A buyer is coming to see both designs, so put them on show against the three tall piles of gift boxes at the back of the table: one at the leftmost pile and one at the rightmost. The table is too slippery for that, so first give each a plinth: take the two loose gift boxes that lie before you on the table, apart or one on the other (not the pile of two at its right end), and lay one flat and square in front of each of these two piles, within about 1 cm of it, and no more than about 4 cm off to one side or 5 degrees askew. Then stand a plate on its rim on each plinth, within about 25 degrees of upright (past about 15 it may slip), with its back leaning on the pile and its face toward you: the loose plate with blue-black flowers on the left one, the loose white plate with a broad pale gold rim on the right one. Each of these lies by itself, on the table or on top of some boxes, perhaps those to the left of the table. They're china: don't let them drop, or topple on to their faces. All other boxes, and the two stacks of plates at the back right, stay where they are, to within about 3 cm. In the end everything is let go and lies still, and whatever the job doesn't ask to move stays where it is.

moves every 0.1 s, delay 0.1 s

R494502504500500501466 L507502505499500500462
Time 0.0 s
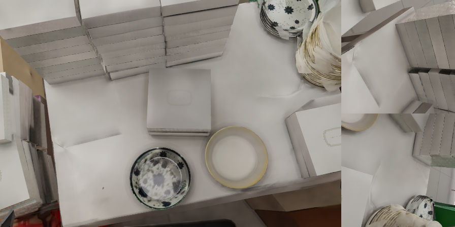C574 R609688271467556576590494543107e584675159 L393692255528558577594500466107e422665141

R488504508499500502466 L514503510499500499461
R474507517499500503473 L532506522498501498469
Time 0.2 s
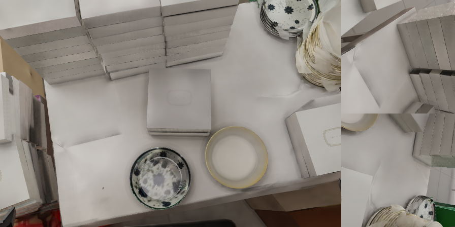C574 R608689271467557575590496543091e584675159 L395693256527559576594499467090e421665142

R463510524499500504491e507501506 L544510530497501497488
R452512530498499506500e510504511 L554510536498503496500
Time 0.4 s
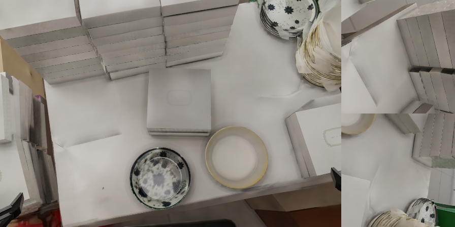C574 R603691275467557575591498542074e585676161 L401695261527560575595497468070e420668145

R449515530497499507500 L556511539497502496500e489521537
R446513533498499507500 L558510540497502496500e491524544
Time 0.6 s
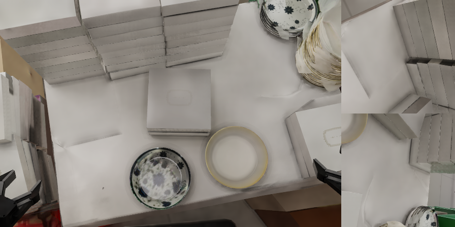C574 R596693279465557574591501541073e586676162 L408697267529561574595494468069e419670149

R446513533498499507500 L560509539497503496500
R446512534499499507500e498515531 L560509540497503496500
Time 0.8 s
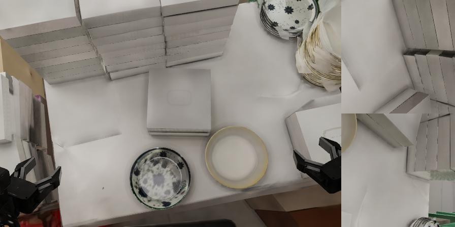C574 R585697285463557573591507541073e585679168 L418700276530562572594491468069e416675157

R447513534498499507500e496514533 L559509540497503496500
R448514533497499507500 L559510540497502495500
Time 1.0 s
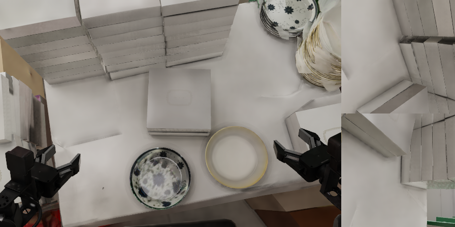C574 R572700293460556572591513540073e583683176 L432703286533564570594487468069e418682171

R447513534498499507500 L559510540497502495500
R447513534498499507500 L558510540497502496500
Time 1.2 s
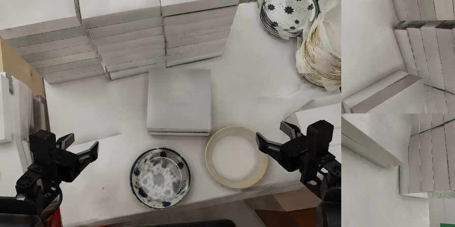C574 R564703298458557571590517540073e581686181 L440705292535564568593484468069e420685179

R447513533498500507500 L558510540497502496500
R447513533498500507500e483507533 L558510539497502496500
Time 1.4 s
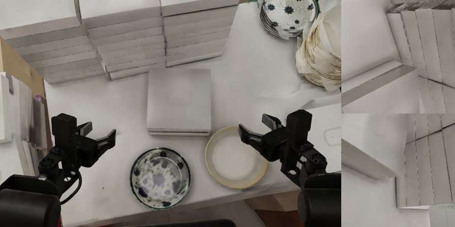C574 R551707306455556570589523539073e575689190 L454709303537565566592480467069e428689193

R446514533498499508500e486504533 L557510539496502496500e526500547
R454513531498500506500 L554510536496501496500e522496543
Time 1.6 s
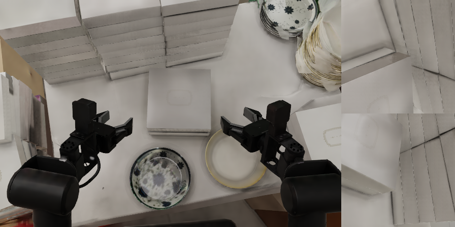C574 R540710312452555569588528538073e570690196 L465711311540566564592476467069e434690202

R456511528498500506500 L549509535497501497500
R468506521499499504500e493500521 L538507524498502498500
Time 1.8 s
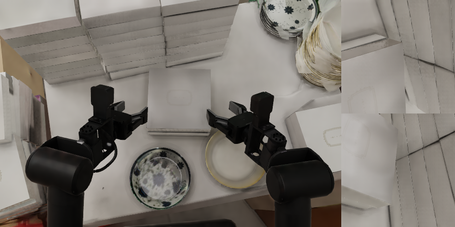C574 R533713316451554568587531538073e567691200 L472713318541566563591474468069e437689209

R480504514499500503500e504499515 L525503516499501499500
R493503507 L510502507
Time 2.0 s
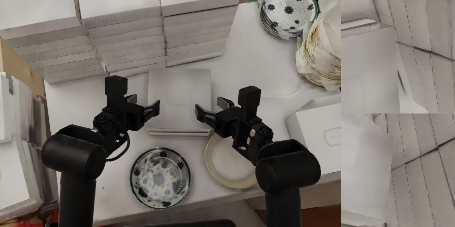C574 R524714321448553567586536537073e565691205 L481715324543566561590471467069e442688216

R497501502 L504500502e494498504
Le492498502
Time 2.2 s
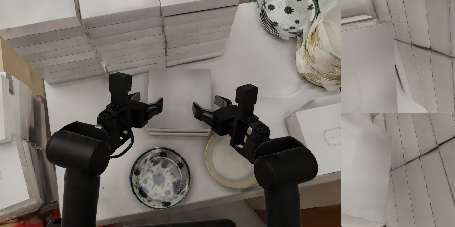C574 R523715322448553567586536537073e565691206 L483715325543567561590471467069e443688217

hold
hold
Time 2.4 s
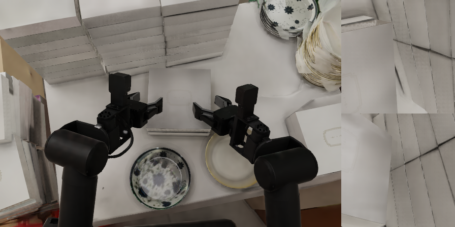C574 R523715322448553567586536537073e565691206 L483715325543567561590471468069e441687218

hold
hold
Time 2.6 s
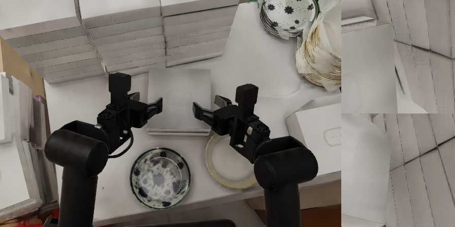C574 R523715322448553567586536537073e565691206 L483715325543567561590471468069e441687218

hold
hold
